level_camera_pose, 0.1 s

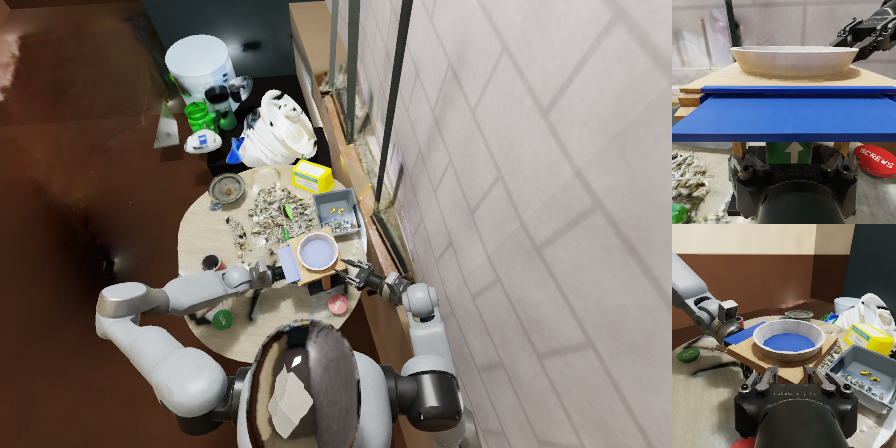R 17 1098 401, -77 39 51, 55 -1 83, 37. L -60 1218 446, 89 34 32, 34 -1 -94, 87. Camera 1281, 0 89 45, 100 -1 0
R504774350423539551555499583037 L485804361589534532534499406087

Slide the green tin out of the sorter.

R504776350424540551555500583036 L487805362588534532534499406088
